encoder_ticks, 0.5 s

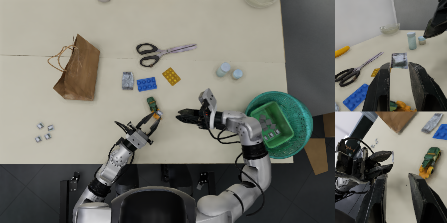R joints -40 -58 13 0 83 66 39, 273 -81 143, 17 92 -36, 63 -38 -68, 22. L joints -1 22 -27 -27 -2 3 -9, 269 -4 118, 75 -66 6, -64 -74 -21, 19. Camera 163 4 855, 17 -6 -98, 0 -100 6
1595,1390,2196,2054,2987,2801,2495,22,2034,2293,1737,1746,2028,2087,1947,19

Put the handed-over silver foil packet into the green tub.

1571,1487,2224,2052,3015,2799,2392,22,2016,2271,1704,1742,2054,2104,1960,5
